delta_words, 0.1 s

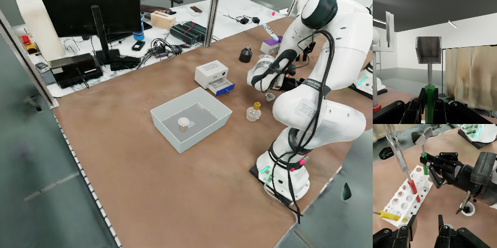R 679 559 994, 8 79 -61, -99 0 -13, 37. L 719 615 801, 92 -11 -37, -37 0 -93, 16. Camera 788, 5 76 65, 100 -7 0

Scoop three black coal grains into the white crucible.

R right 0 open 1 L right 2 down 16 tipleft 1 close 16
